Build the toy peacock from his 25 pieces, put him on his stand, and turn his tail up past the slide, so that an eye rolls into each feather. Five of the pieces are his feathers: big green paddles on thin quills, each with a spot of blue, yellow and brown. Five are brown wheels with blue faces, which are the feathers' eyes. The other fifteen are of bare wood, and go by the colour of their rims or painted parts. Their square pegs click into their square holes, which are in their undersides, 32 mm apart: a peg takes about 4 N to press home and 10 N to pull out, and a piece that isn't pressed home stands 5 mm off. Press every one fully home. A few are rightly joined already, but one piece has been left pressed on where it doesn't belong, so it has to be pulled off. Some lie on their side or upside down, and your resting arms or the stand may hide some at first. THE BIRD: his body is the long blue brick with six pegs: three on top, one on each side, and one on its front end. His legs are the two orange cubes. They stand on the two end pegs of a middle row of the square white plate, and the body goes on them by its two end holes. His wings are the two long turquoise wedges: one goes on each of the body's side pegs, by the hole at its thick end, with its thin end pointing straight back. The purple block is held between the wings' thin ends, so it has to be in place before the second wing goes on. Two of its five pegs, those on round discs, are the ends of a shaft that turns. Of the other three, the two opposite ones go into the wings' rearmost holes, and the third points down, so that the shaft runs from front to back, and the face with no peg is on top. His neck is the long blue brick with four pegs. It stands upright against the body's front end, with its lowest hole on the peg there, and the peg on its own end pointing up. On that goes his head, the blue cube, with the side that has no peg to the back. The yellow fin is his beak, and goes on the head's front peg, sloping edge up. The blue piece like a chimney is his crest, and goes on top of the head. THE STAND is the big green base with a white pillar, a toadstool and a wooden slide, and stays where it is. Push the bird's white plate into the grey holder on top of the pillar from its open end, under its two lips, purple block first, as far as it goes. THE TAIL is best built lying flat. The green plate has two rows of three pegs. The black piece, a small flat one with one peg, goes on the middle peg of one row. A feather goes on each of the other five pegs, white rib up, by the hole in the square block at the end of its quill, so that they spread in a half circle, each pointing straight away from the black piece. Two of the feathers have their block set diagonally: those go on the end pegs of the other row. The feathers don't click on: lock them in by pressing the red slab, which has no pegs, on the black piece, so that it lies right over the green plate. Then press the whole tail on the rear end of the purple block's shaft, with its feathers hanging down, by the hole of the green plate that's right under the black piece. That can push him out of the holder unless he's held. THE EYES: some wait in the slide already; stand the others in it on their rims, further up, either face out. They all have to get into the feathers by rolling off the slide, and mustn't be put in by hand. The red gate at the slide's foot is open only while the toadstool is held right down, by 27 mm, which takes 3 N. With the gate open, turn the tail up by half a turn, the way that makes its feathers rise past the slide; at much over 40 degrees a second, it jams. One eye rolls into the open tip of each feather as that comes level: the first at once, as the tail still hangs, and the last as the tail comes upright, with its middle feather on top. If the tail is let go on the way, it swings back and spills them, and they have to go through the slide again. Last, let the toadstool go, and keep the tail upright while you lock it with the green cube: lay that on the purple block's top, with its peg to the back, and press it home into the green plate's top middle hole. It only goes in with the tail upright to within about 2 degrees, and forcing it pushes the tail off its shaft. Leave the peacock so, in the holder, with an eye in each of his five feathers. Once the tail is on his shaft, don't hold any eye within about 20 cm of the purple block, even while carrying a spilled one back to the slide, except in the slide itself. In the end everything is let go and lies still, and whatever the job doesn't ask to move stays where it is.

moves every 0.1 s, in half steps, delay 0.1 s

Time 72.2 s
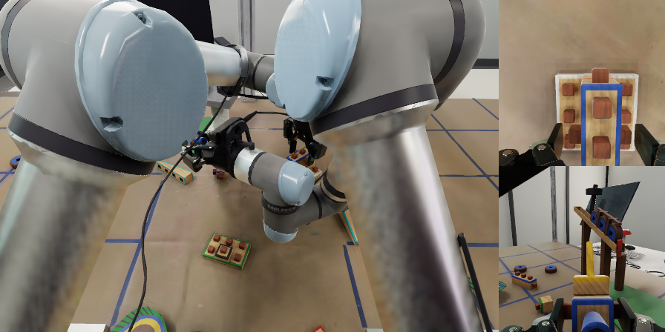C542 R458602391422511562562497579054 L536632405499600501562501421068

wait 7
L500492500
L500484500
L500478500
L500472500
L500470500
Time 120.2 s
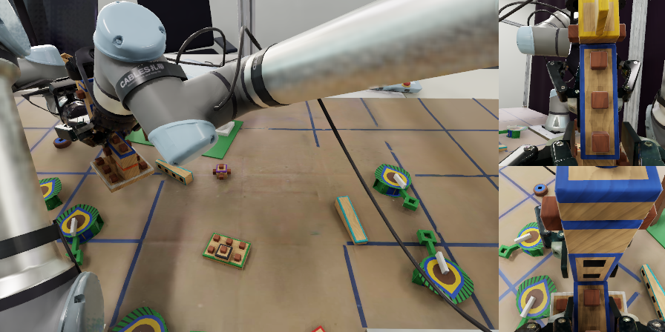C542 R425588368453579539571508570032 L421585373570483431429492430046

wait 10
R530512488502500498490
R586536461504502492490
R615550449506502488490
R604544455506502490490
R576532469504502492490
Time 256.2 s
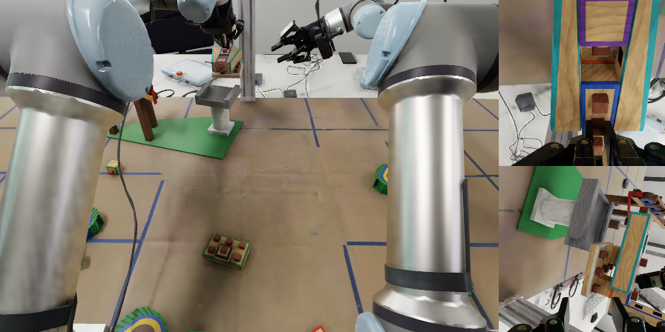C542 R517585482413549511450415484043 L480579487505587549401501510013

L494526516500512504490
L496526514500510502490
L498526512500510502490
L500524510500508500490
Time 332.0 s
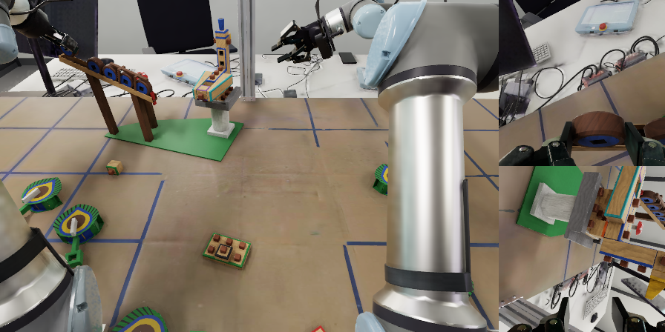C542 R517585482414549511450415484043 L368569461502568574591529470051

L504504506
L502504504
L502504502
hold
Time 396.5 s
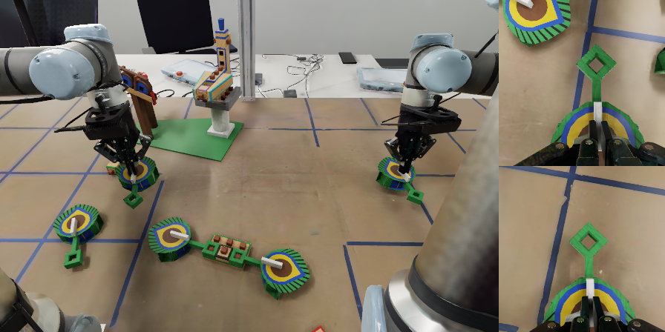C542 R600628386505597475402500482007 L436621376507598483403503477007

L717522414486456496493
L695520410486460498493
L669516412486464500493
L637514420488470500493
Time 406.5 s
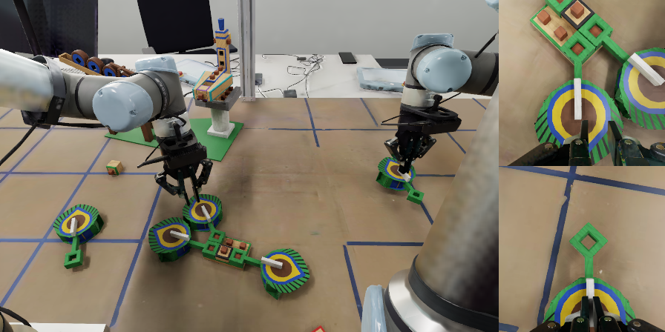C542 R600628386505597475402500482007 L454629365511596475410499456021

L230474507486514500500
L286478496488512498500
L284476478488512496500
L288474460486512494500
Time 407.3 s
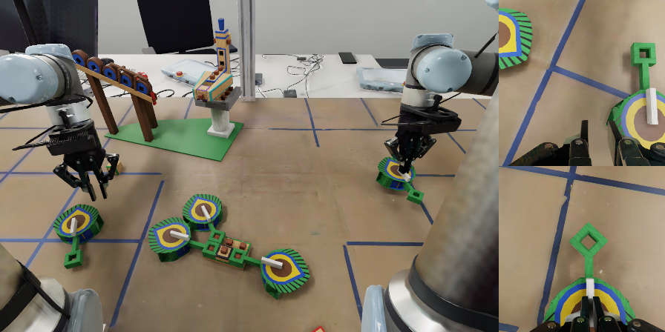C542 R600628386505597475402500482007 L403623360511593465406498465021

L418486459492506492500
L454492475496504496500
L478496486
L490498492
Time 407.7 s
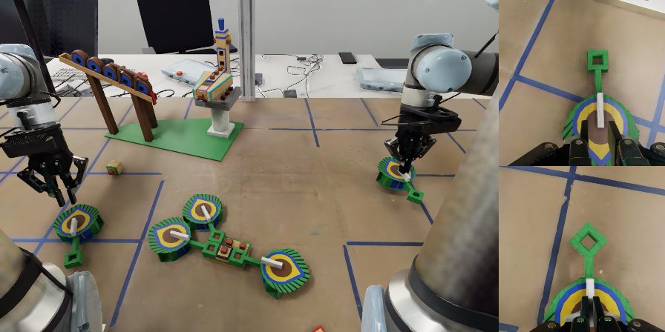C542 R600628386505597475402500482007 L394621355513592462405500468021

L496500496
hold
hold
hold
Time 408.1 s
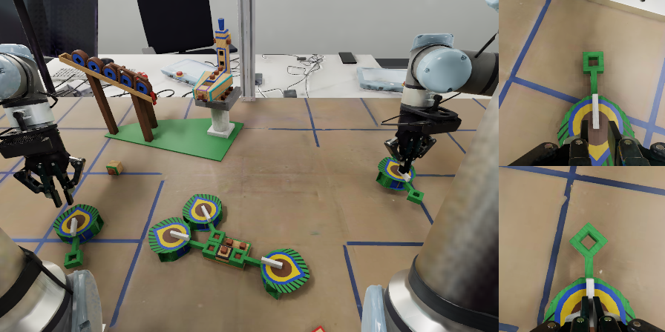C542 R600628386505597475402500482007 L393621355513591461405500468021

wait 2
L500510500500498500512
L498520500500498500512
L498530498500498500512
L500538494500498500512
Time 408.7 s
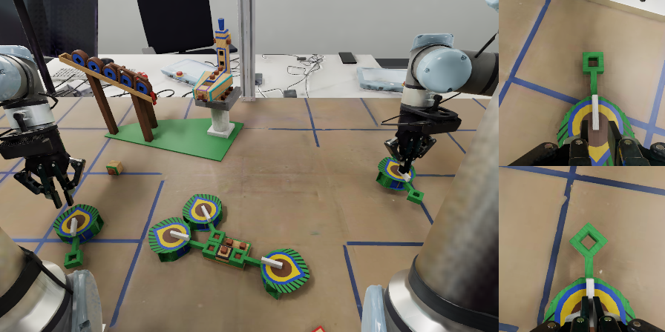C542 R600628386505597475402500482007 L393622355513591461405499468026

L502542490500498500507
L504544488
L504534490
L504532490
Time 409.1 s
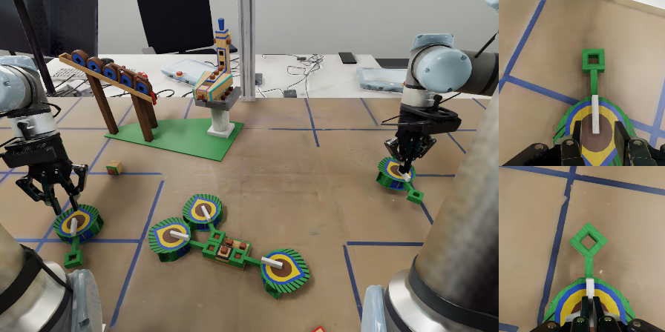C542 R600628386505597475402500482007 L393627353513591462406499467033

L504530490
L504526490
L504526490
L504526490
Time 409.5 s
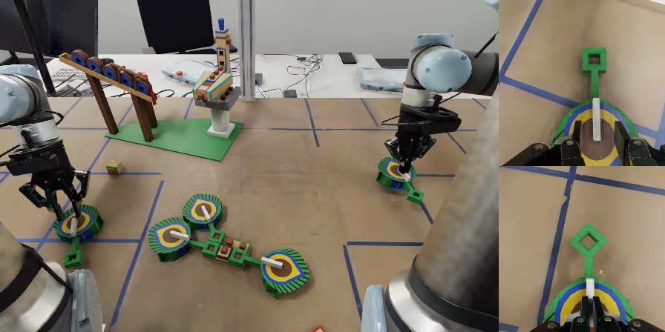C542 R600628386505597475402500482007 L394630352513591462406499467033

L502520494
L502518494
L502516496
L500512498500500500467
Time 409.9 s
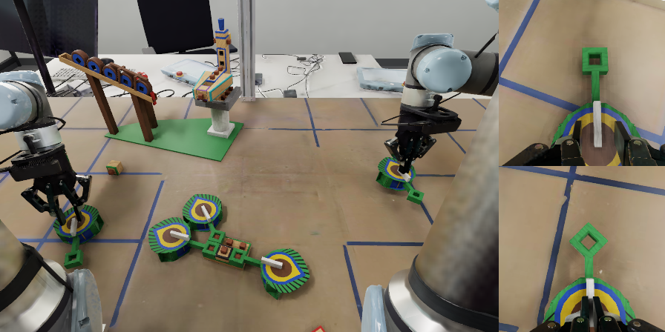C542 R600628386505597475402500482007 L394633351513591462406499467033

L500508498500500500467
L500504500500500500467
hold
L500502500500500500475
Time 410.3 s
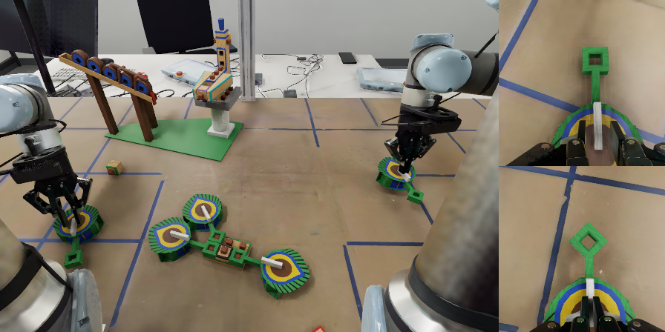C542 R600628386505597475402500482007 L394634351513591462406499467010

L500502500500500500490
L500502500500500500494
L500500500500500500494
L500500500500500500494
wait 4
L500492500
L500482500
L500472500
L500464500
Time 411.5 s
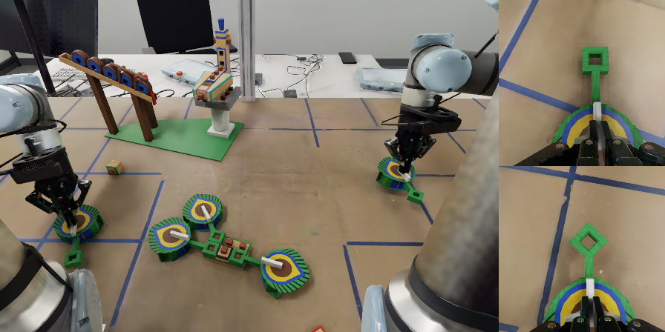C542 R600628386505597475402500482007 L394633351513591461406499467007

L498460502
L500460502
L500468502
L500476502
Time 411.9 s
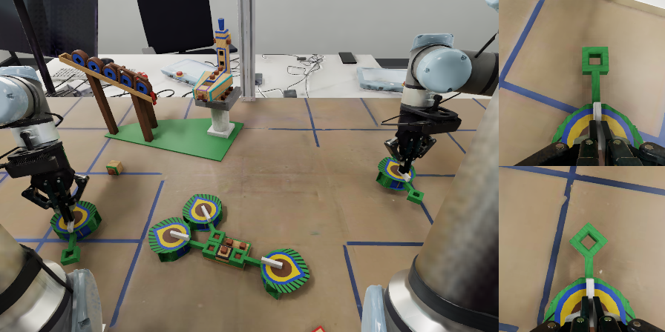C542 R600628386505597475402500482007 L394629351513591461406499467007

L500484502
L500490502
L500494502
L500496502
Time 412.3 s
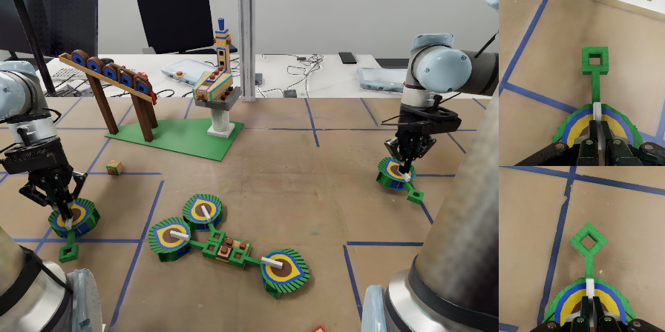C542 R600628386505597475402500482007 L394627351513591461406499467007

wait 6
R496500500
R488500500502504500493
R474500500504508498493
R454500499506516498493
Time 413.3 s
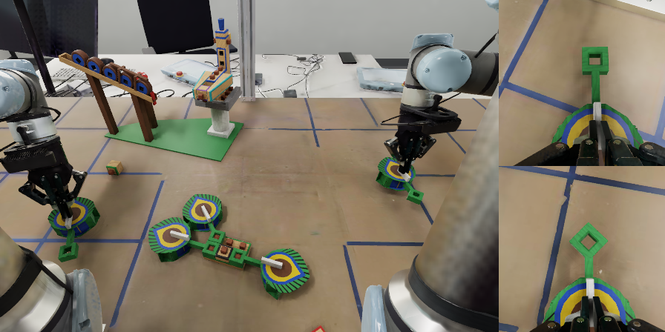C542 R598628386505597475401500483007 L394627351513591462406499467007

R436500497508522498493
R416500495508530498493
R398500491510536496493
R382498487510542496493
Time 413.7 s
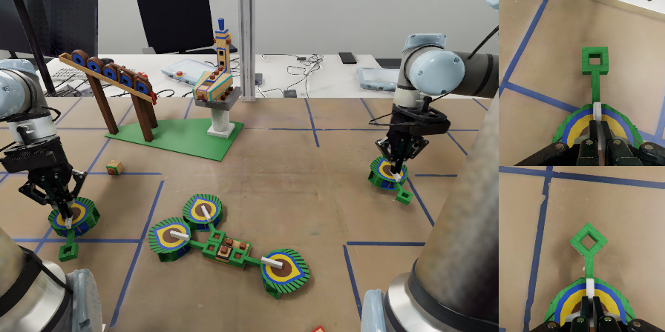C542 R589628386503597478400502495007 L394627351513591462406499467007

R370498481512546498493
R358498476512550498493
R348498468512554500493
R342498462510558502493
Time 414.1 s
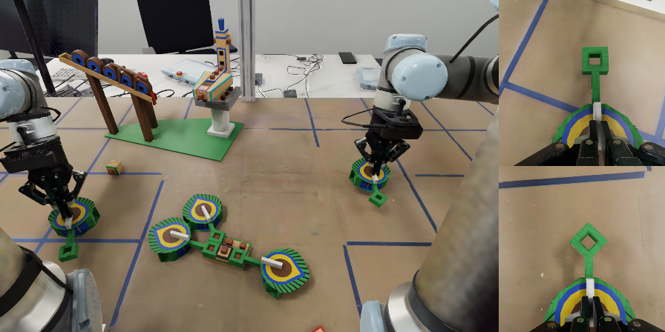C542 R575627384501598482401503512007 L394627351513591462406499467007

R335496452510562502493
R333496444508564504493
R333494436506564504493
R335494430504566506493
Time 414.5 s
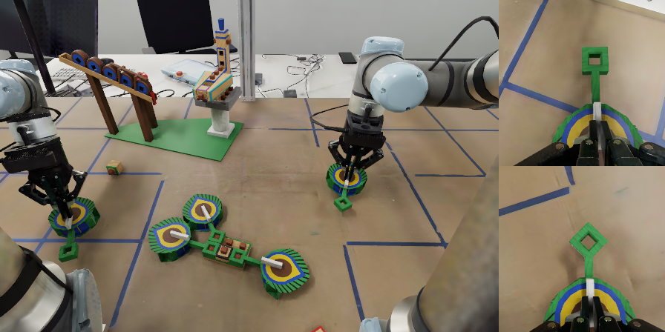C542 R555627378496599486407501538007 L394627351513591462406499467006

R339494422502564508493
R343494418500564508493
R351494412498562510493
R359494410498560510493
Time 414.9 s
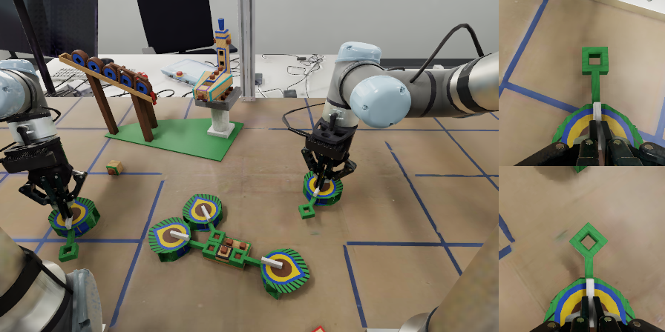C542 R536626369489599489421498561007 L394627351513591462406499467006

R371494409496556510493
R381494411494552510493
R393494413492548508493
R407496419492544508493
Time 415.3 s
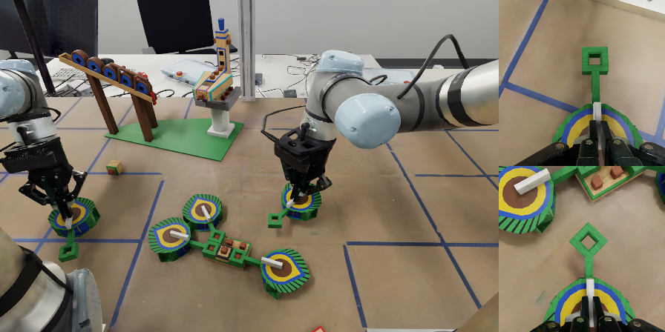C542 R521625359483598491437496578007 L394627351513591462406499467006

R419496427492538506493
R433496437494532506493
R447496449494526506493
R464498460496518504493
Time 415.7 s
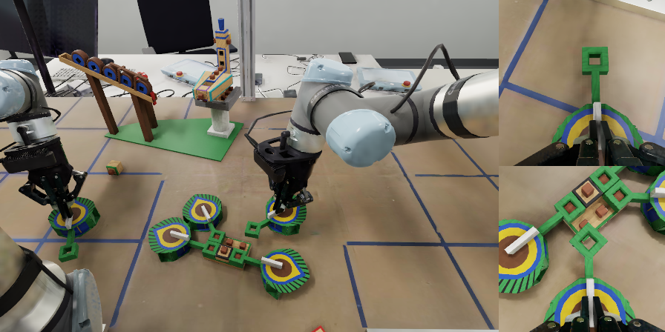C542 R511625350479597491450497587007 L394627351513591462406499467006

R478498474496512502493
R486500484498506502493
R492500492
R496500496
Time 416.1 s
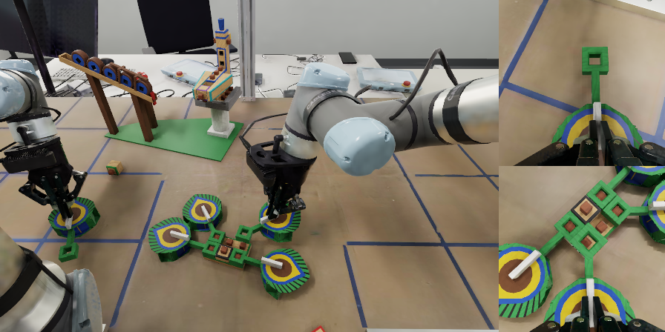C542 R509625347477597491454498589007 L394627351513591462406499467006

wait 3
R498504498
R498508498
R496512498
R496514498
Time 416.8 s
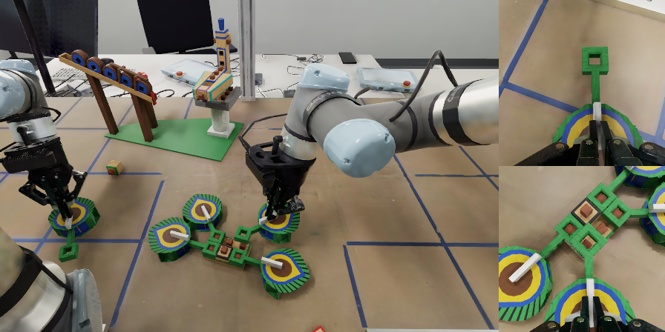C542 R508625347477597491454498589007 L394627351513591462406499467006

R496514498
R496512498498498500493
R498512500
R500512500
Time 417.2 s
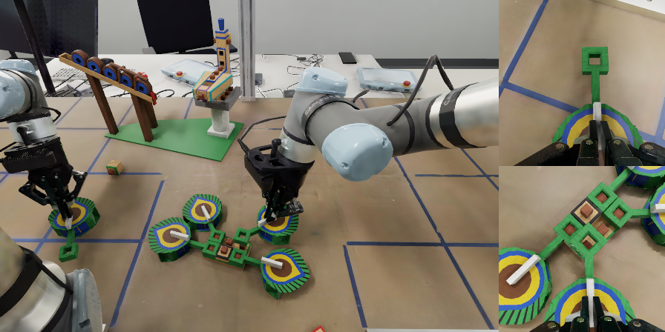C542 R508627347477597490454498589007 L394627351513591462406499467006

R500510500
R500510502
R500510500
R500510500
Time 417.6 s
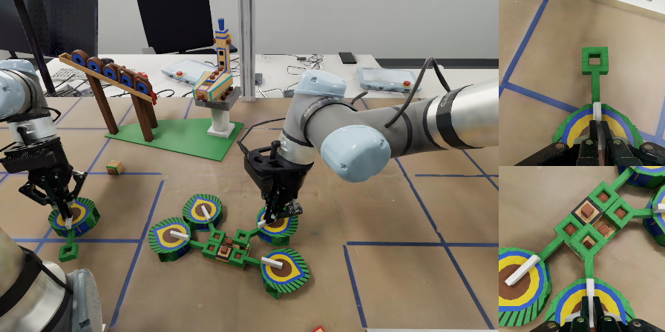C542 R508628347477597490454498589007 L394627351513591462406499467006

R500510500
R500510500
R500510500
R502510500
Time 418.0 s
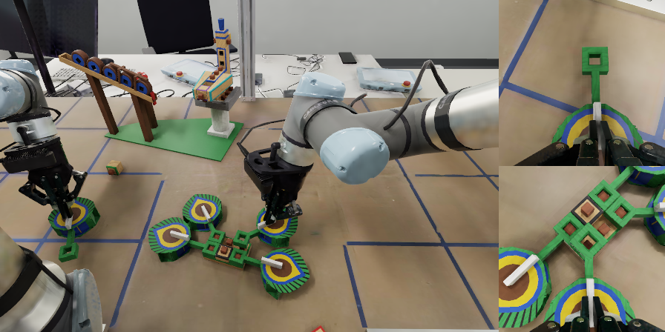C542 R507629347477597490454498589007 L394627351513591462406499467006

R502510500
R502508500
R502506500
R500504502
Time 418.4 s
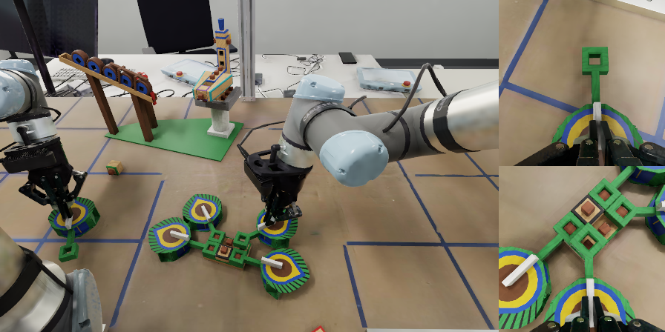C542 R507629347477597490454498589007 L394627351513591462406499467006

hold
hold
hold
hold
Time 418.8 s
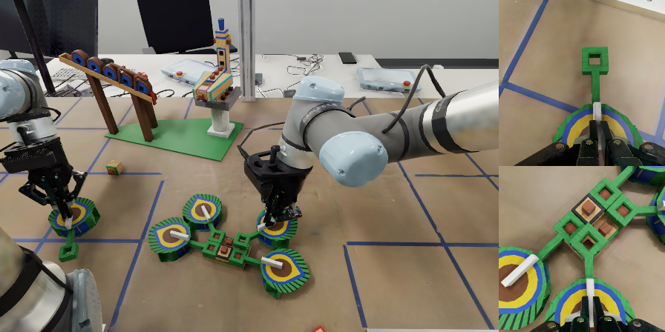C542 R508630347477597490454499589007 L394627351513591462406499467006

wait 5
R502504500
R504506500
R504510500
R502512498
R502512498
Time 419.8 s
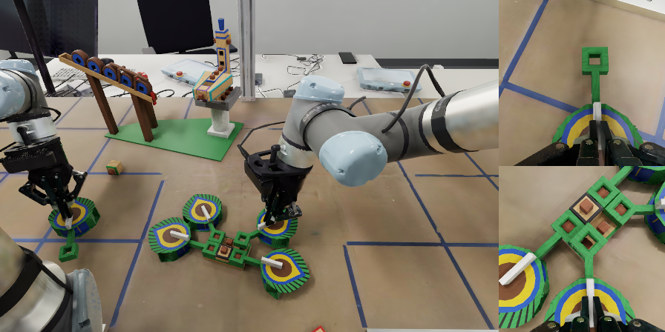C542 R508630347477597490454498589007 L394627351513591462406499467006

R500512498
R500512498
R500512496
R500510496
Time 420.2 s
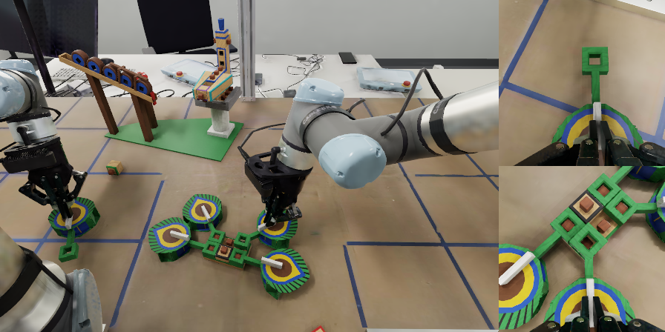C542 R508631347477597490454498589007 L394627351513591462406499467006

R500510496
R500510496
R500510496
R500512496
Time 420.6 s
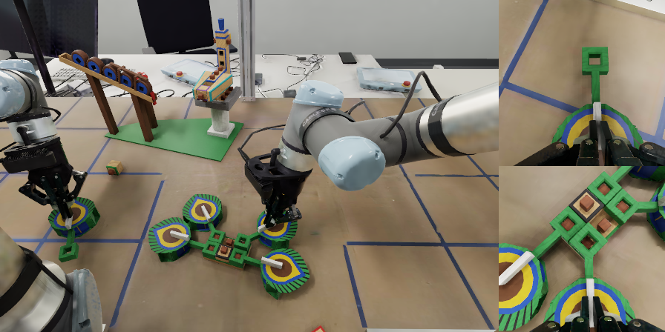C542 R508632347477597490454498589007 L394627351513591462406499467006

R500512496
R500512498
R500512498
R502512496
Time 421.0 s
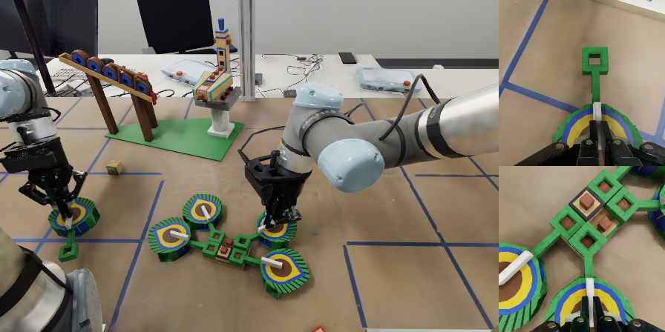C542 R508633348477597490454498589007 L394627351513591462406499467006

R502510496
R502508496
R500506496
R500504496
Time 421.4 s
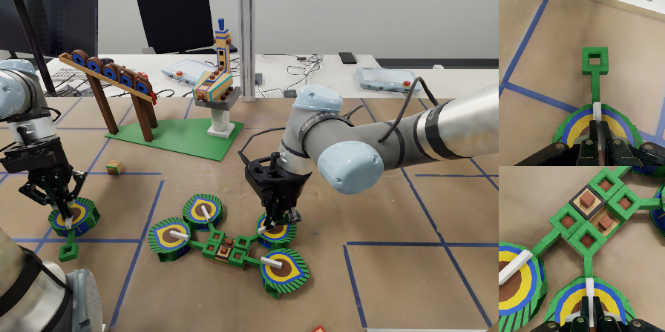C542 R508634347477597490454498589007 L394627351513591462406499467006

R500504498
hold
hold
hold
R500500498500500500514
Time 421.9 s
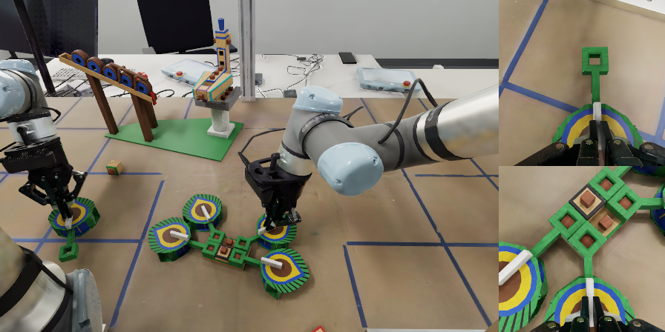C542 R508635347477597490454498589007 L394627351513591462406499467006

R500500498500500500514
R500500498500500500514
R500500498500500500514
R500498500500500500506
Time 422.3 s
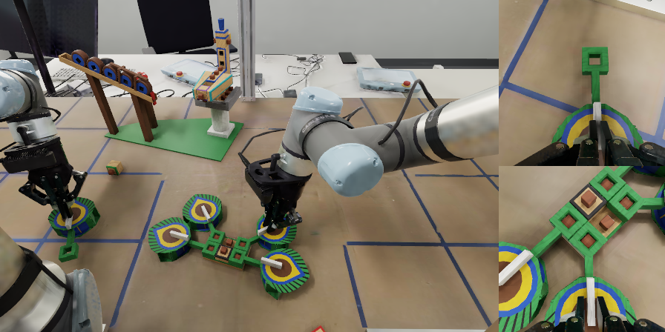C542 R508635347477597490454498589020 L394627351513591462406499467006

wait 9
R502492502
R504482502
R506472502
R508466504
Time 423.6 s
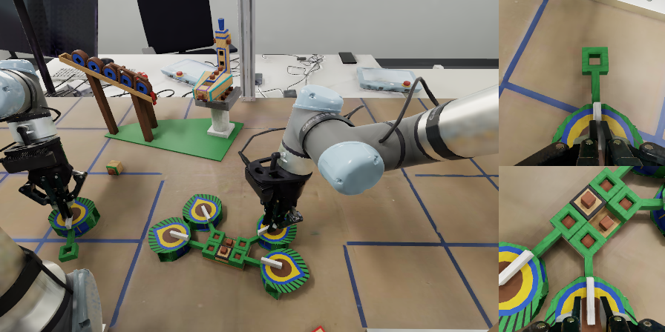C542 R508633347477597490454498589020 L394627351513591462406499467007

R508472502
R506480502
R504490502
R502494500
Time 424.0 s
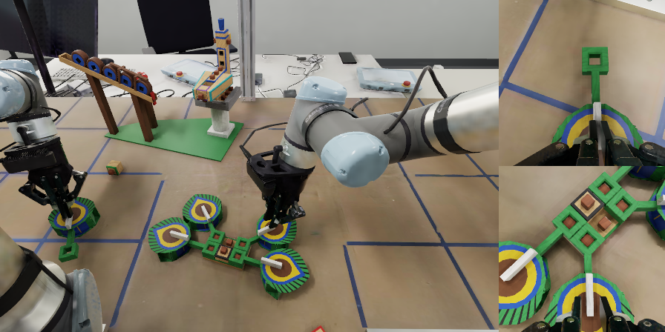C542 R509630347477597490454498589020 L394627351513591462406499467007

hold
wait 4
R510502500494498502500
R528500496484494510500
R542494492474490518500
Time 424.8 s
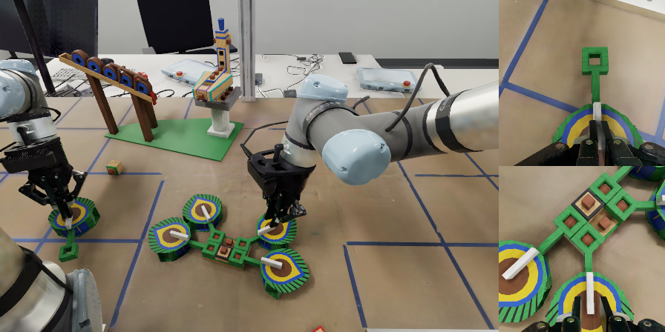C542 R510630347477597489453499588020 L394627351513591462406499467007

R544492492472488522500
R534492492478492518500
R522494494484494514500
R512496496492498508500
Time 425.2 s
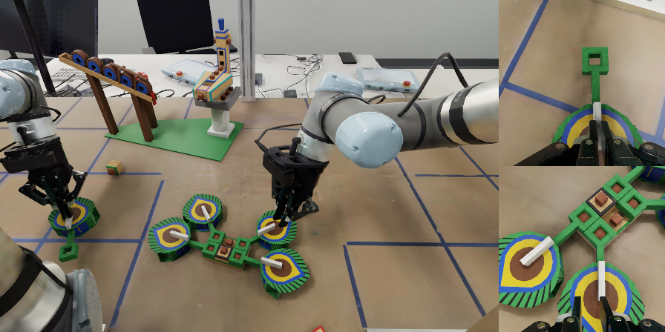C542 R515629346470593478449504586020 L394627351513591462406499467007

R506498498496498504500
hold
hold
R504500502
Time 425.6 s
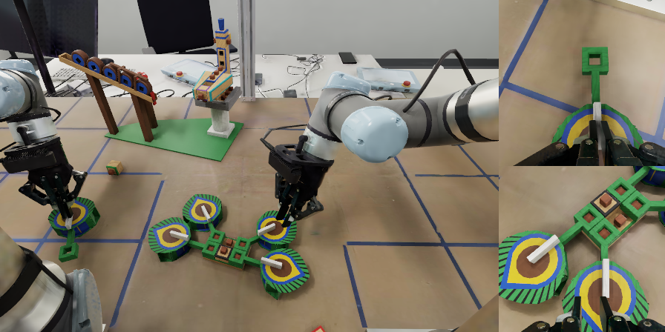C542 R515628346468592476449505586020 L394627351513591462406499467007

R520502508496502502500
R544502514494502506500
R574504519490504510500
R606502523486506514500
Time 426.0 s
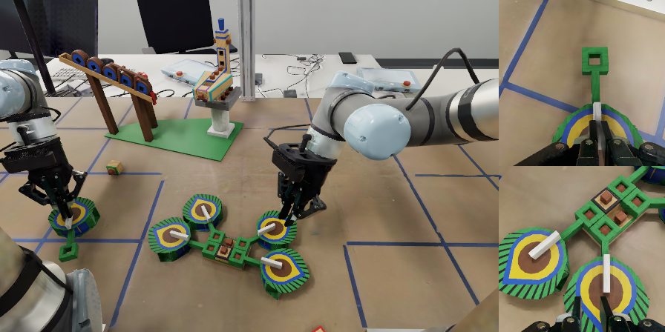C542 R519628347467591475449505586020 L394627351513591462406499467007

R634500525484508522500
R656494522482510528500
R674488516484514536500
R686480508488518544500
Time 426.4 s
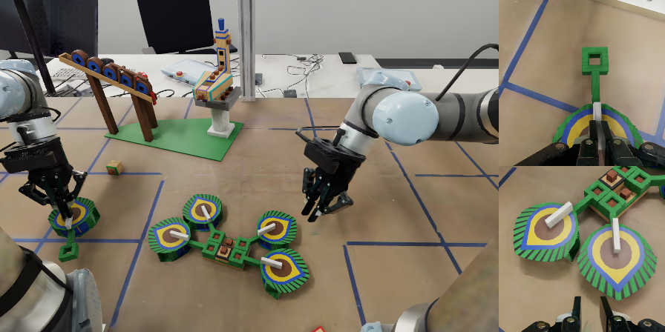C542 R538628350456584469452506587020 L394627351513591462406499467007

R692470498493522552500
R694460488501526558500
R690450480509530562500
R684442474517536564500
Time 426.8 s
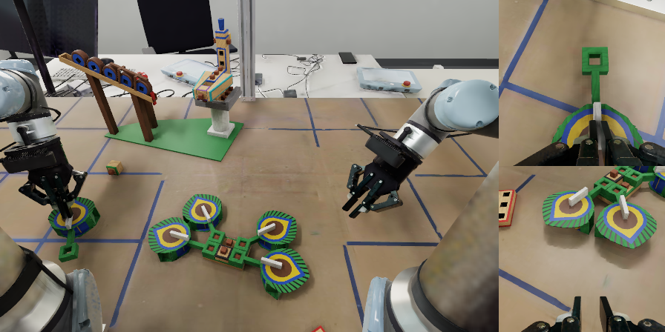C542 R558624350437573472459499591020 L394627351513591462406499467007

R678434468527540564500
R668428464533544562500
R658422462541546558500
R646422462545548552500
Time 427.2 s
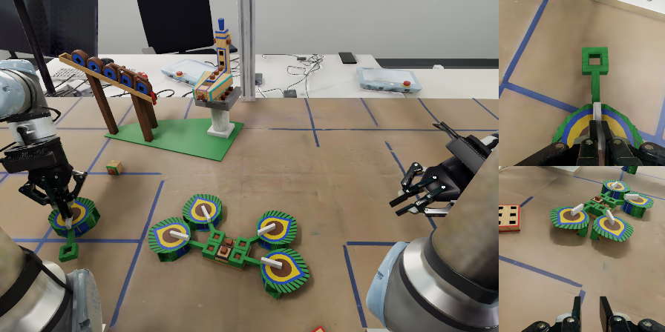C542 R580616346417555491477481595020 L394627351513591462406499467007

R634422465546548543500
R618428467544546536500
R602436469540542528500
R582448473534534520500
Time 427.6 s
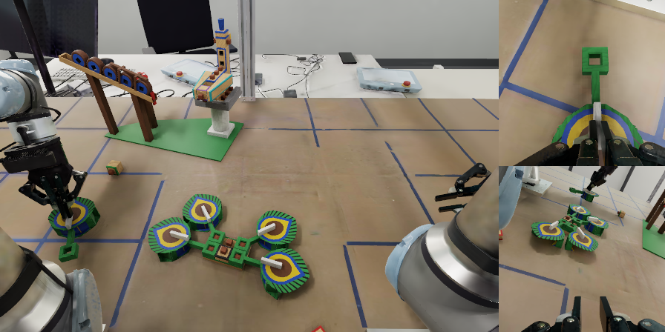C542 R595607342409538518501461592020 L394627351513591462406499467007

R560462479524526514500
R538476488516516508500
R522486492508510504500
R510494496504504502500
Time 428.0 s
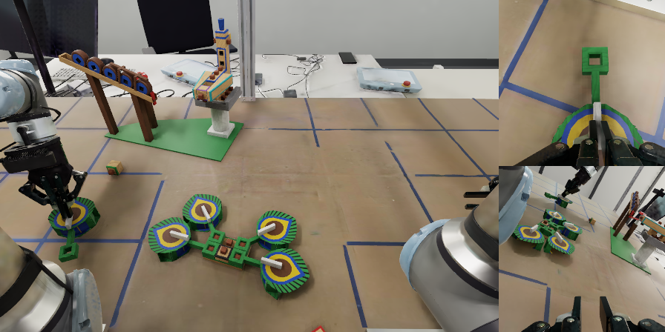C542 R602602340410531530513452587020 L394627351513591462406499467007

R504498498
hold
hold
hold
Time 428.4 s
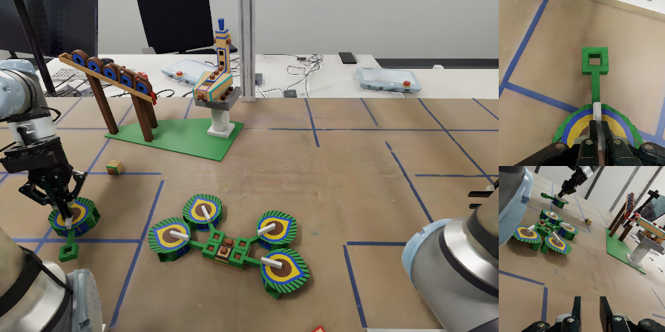C542 R603602340410530531514451586020 L394627351513591462406499467007

L508498506500502500493
L534492522500510498493
L576482543500522498493
L629472565502536498493
L685464576502548498493
L737456575502558498493
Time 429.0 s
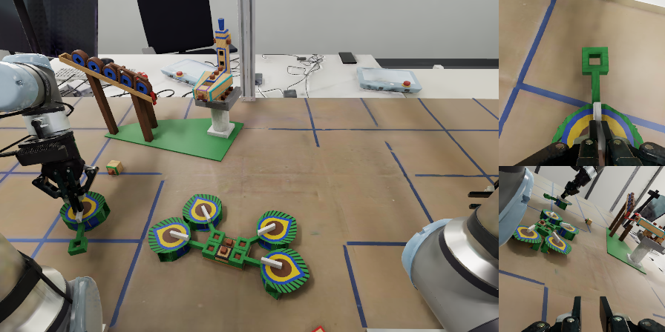C542 R603602340410530531514452586020 L404624357510592461403500477007

L699466556502548498494
L728462539502552498493
L750462517502554496494
L702470506502544498493
